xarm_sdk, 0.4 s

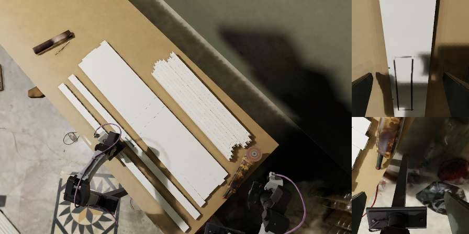R 272 -430 304, 43 -1 -90, -3 -100 0, 87. L 307 362 24, 14 19 -97, 84 -55 2, 78. Camera 287 -26 1456, 22 6 -97, 25 -97 -1
right.set_servo_cartesian([272.0, -430.2, 304.1, -179.8, -25.5, -1.7])
right.set_gripper_position(850)
left.set_servo_cartesian([306.6, 362.1, 24.1, 178.9, -13.6, 57.2])
left.set_gripper_position(758)

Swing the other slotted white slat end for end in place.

right.set_servo_cartesian([272.1, -430.2, 304.3, -179.8, -25.6, -1.7])
left.set_servo_cartesian([308.3, 360.9, 31.5, 180.5, -13.2, 56.8])
left.set_gripper_position(762)
